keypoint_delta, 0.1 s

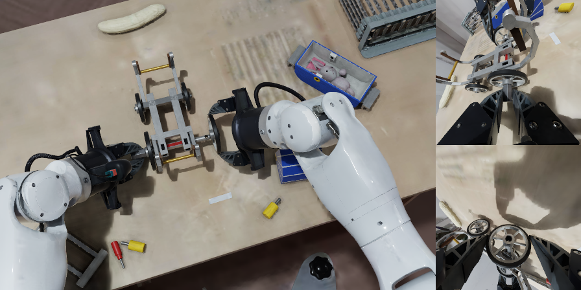R -2 952 392, -59 76 25, 24 47 -85, 75. L -156 959 352, 53 68 51, 23 46 -86, 15. Camera 1003, 0 93 36, 100 0 0

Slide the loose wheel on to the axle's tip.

R494501498503508486496494510 L500500500497492513503506488
